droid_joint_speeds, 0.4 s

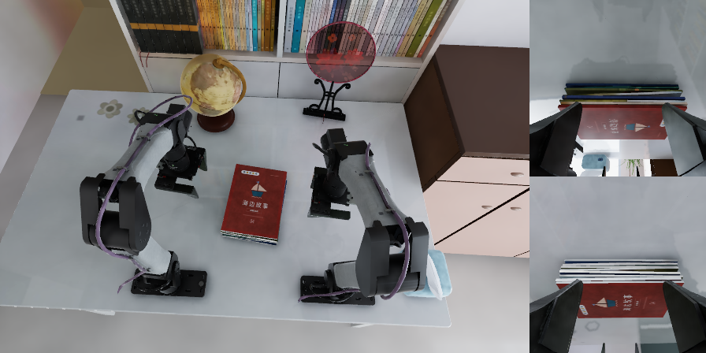R joints 9 79 59 -71 0 106, 222 -159 116, -1 0 -100, -99 13 1, 87. L joints -4 90 70 -70 0 -87, 265 173 115, -2 0 -100, 99 -14 -1, 87. Camera -145 -27 917, 48 1 -88, 4 -100 1

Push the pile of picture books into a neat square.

done
